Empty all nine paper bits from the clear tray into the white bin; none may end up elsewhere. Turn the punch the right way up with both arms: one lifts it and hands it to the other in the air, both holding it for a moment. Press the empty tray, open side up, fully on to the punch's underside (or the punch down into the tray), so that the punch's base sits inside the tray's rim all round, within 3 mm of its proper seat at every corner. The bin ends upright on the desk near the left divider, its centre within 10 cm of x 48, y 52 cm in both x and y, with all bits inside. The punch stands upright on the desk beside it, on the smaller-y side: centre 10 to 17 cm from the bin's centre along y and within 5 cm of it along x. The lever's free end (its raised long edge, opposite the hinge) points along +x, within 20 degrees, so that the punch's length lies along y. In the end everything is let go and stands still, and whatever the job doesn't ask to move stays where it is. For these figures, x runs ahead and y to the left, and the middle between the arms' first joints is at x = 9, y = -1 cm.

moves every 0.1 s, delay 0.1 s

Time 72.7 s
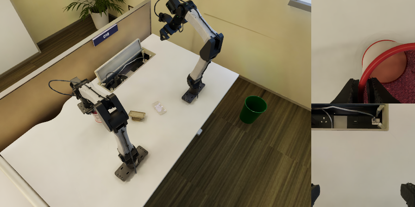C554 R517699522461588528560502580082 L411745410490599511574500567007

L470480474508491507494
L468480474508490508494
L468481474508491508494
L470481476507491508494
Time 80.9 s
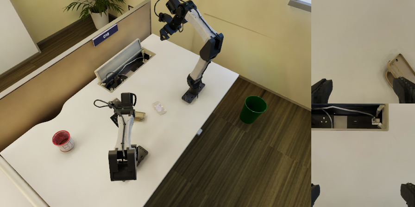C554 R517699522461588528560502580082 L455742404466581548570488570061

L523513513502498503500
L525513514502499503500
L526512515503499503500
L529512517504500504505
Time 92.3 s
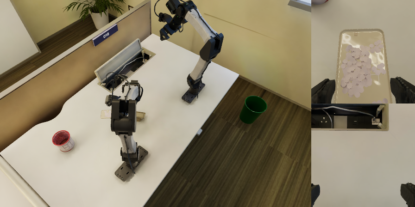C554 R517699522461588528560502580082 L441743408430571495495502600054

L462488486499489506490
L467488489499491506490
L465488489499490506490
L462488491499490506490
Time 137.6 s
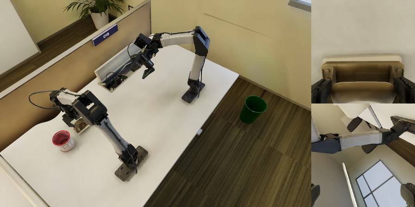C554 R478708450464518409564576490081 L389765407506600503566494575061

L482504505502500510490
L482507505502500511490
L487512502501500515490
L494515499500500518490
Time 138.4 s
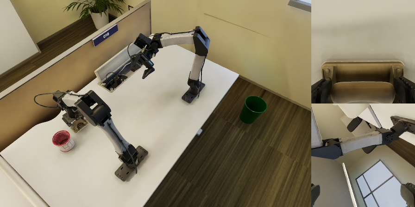C554 R478708450464518409564576490081 L385767409489599507567503574061

L511497491499500494490
L510482492498499498490
L510483493497499499490
L507484496
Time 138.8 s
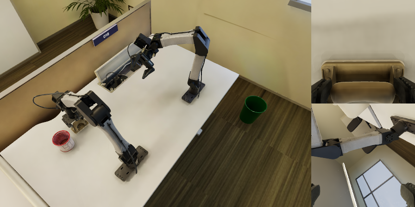C554 R478708450464518409564576490081 L387766407492599507567500574061

L503485499
L500485501501499504490
L499485502501499504490
L498485502501499504490
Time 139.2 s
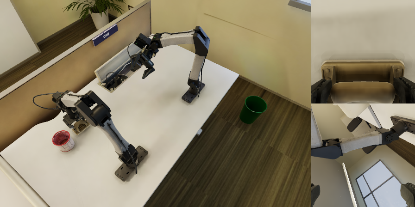C554 R478708450464518409564576490081 L388766406495600505567500574061

L498486502501499504490
L497489502501499504490
L497494502501500503490
L498499502
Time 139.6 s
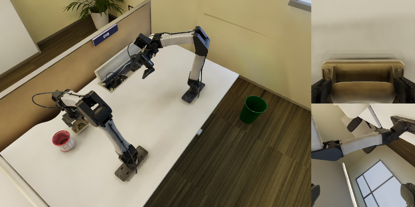C554 R478708450464518409564576490081 L388762406492600506567501575061

L499502501
L499502501
L500502501
L500502501
L500502500
L500502500
L500502499
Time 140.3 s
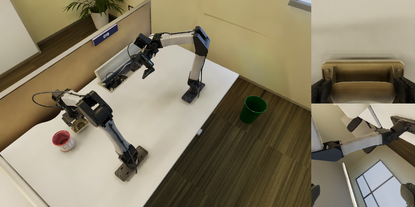C554 R478708450464518409564576490081 L388762406491599506567501574061

L501502499
L501502499
L501502499
L501502499
L501502499
L501502499
L501502499
L501502499
L503502498
L505501497
L509500495
L512498495
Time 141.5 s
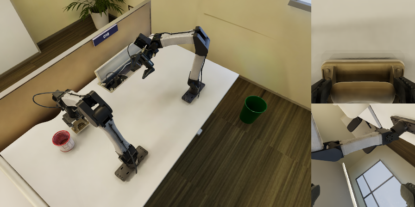C554 R478708450464518409564576490081 L389763406492600506567501574061

L512495496
L511494498502500503490
L508496499502500503490
L506500500502499503490
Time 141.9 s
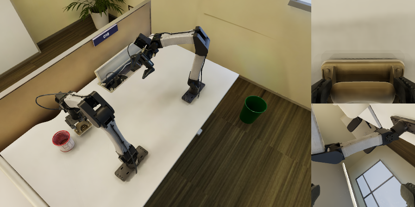C554 R478708450464518409564576490081 L393764403493600505567501574061

L502503501502499502490
L500505501502499502490
L500506501
L501507501501499501490
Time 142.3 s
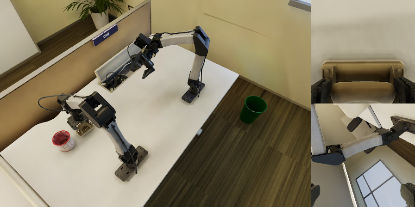C554 R478708450464518409564576490081 L395766403493600506567501574061

L501504501
L501503501
L501503501
L501503501
L501503501500499500514
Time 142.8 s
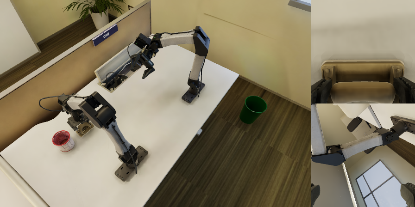C554 R478708450464518409564576490081 L395766403492599506567501574061

L501503501500499500514
L501503500500499500511
L502502500
L502501500
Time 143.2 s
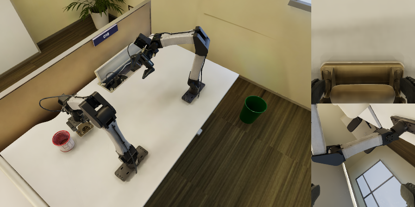C554 R478708450464518409564576490081 L395767403491599506567501574074

hold
L501497500
L500494500501500501500
L497482501503500504500
L495470503506500507500
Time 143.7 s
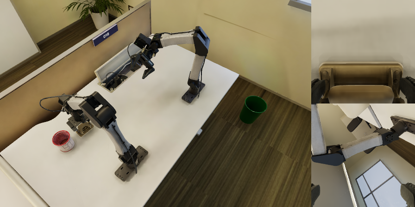C554 R478708450464518409564576490081 L395767403491599507567501575074

L493449504509500512508
L493435505512500516508
L495451502509500512500
L498473501505500506500
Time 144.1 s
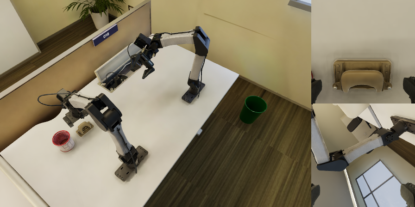C554 R478708450464518409564576490081 L393752405478596516566503575081

L500496499
L500504499
L500504499
L500504499
L500504499
L499504499
L499503500
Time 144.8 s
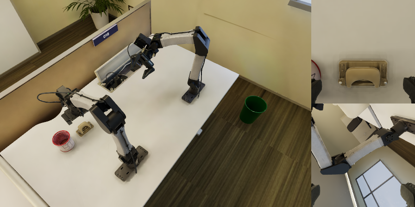C554 R478708450464518409564576490081 L393747405474595518566503575081

hold
hold
hold
hold
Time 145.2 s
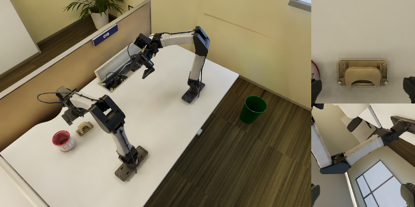C554 R478708450464518409564576490081 L393748404475595518566503575081

hold
hold
hold
hold
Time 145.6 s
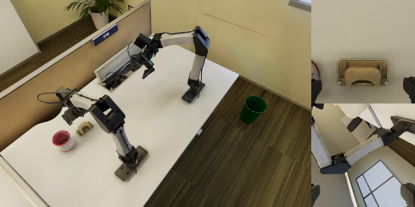C554 R478708450464518409564576490081 L393748404475595518566503575081

hold
hold
hold
hold
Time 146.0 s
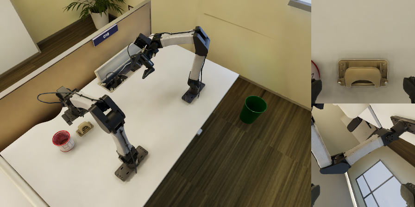C554 R478708450464518409564576490081 L393748404475595518566503575081

hold
hold
hold
hold
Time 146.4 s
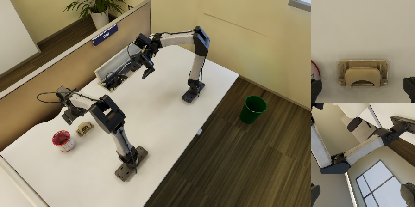C554 R478708450464518409564576490081 L393748405475595518566503575081

done
